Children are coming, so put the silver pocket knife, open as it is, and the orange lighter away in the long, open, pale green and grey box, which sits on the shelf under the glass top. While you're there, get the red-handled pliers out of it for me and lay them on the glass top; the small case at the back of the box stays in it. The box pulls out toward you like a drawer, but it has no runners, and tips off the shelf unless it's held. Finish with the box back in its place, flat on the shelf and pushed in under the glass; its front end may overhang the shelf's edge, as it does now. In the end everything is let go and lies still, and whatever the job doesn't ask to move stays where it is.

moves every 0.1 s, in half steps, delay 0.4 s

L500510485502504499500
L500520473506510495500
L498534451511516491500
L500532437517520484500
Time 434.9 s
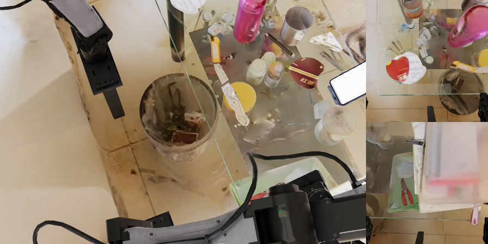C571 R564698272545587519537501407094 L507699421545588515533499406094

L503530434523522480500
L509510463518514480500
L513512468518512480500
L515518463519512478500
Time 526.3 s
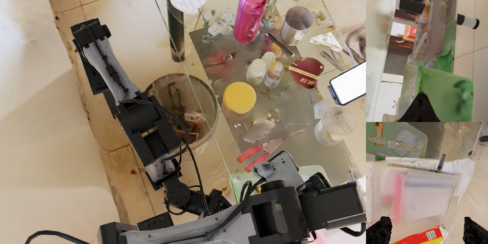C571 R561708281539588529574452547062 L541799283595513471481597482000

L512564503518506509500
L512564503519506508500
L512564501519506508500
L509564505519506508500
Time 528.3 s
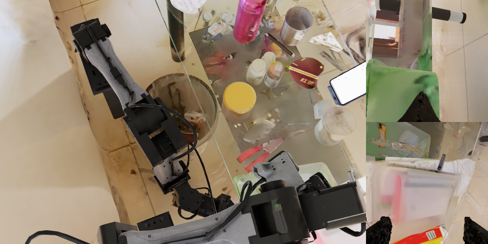C571 R561708281539588529574452547062 L546808283593520470476597492000

L500494500
L500496500
L500496500
L500496500
L500496500
L491496502
L482498505
L470500510
L464498515
L456492521494498500500
L452482528491496502500
L452472542486494504500
L457454548482490503500
L461432547476488503514
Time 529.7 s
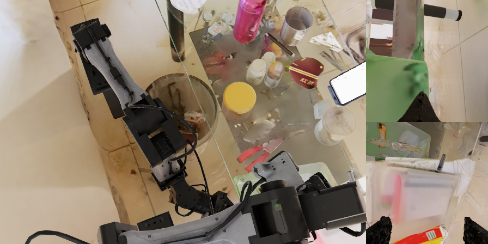C571 R561708281539588529574452547062 L542811285593523470475597495000

L465424542472488504506
L476432524474490503500
L479440521474490503508
L481448522478490504513
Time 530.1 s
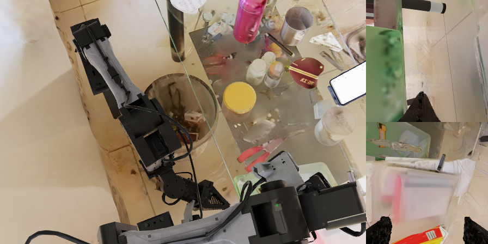C571 R561708281539588529574452547062 L532814296591530471468595498003

L478452525482490505508
L482454520482492503500
L486456511483492501500
L489460509484492499539
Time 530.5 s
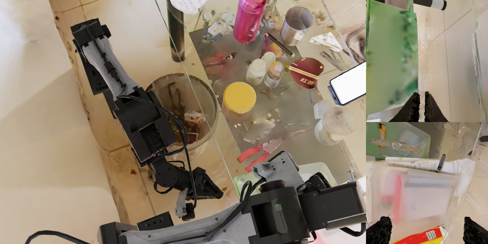C571 R561708281539588529574452547062 L528809301590532471464593492011

L490462505485494500539
L492462506486494498520
L492460506486494498500
L492462506486494498500
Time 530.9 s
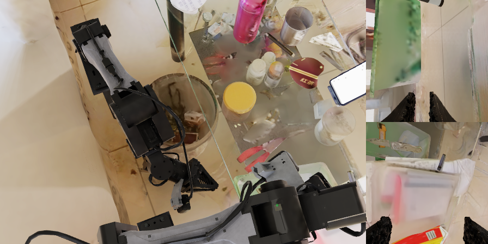C571 R561708281539588529574452547062 L524807305589535472460591489025

L493462504488494499500
L496464499488494499500
L500466494488494497500
L500470494488496497500
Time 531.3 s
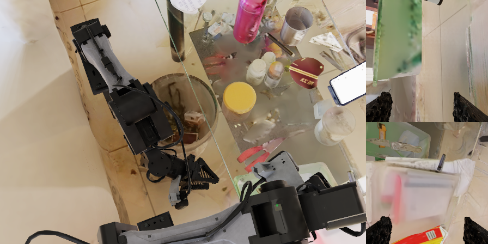C571 R561708281539588529574452547062 L523806308589537472459590487054

L499474496490496497500
L499474496492496498500
L499476496493496496500
L501482496495496496500
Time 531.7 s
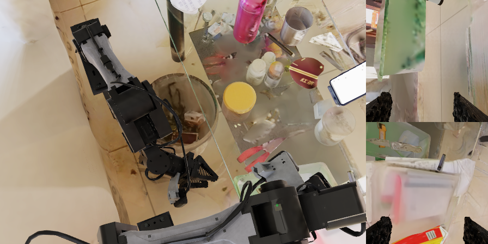C571 R561708281539588529574452547062 L522805308589537472458590485054

L501494502
L501500504
hold
hold
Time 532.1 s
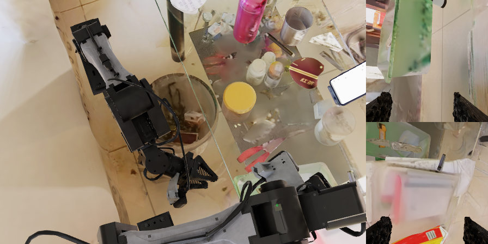C571 R561708281539588529574452547062 L522802307589535471459590482054

hold
hold
hold
hold
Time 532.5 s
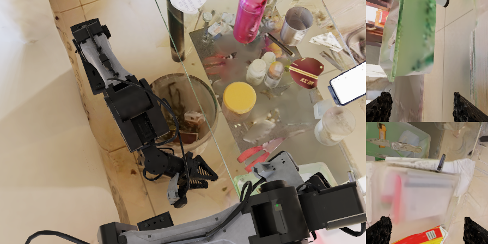C571 R561708281539588529574452547062 L522801308590534472460590481054

hold
hold
hold
hold
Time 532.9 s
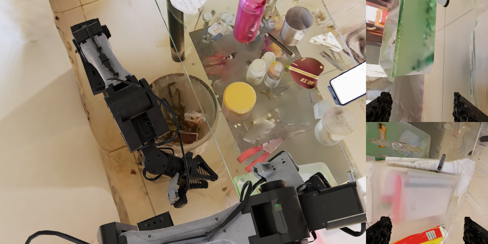C571 R561708281539588529574452547062 L522801308590534473460590481054

hold
hold
hold
hold
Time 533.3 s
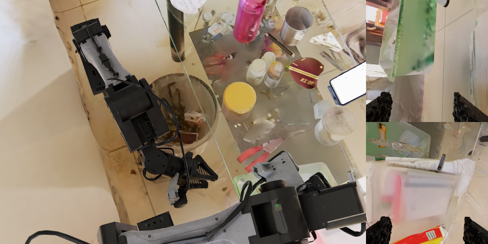C571 R561708281539588529574452547062 L522801308590534473460590481054

done
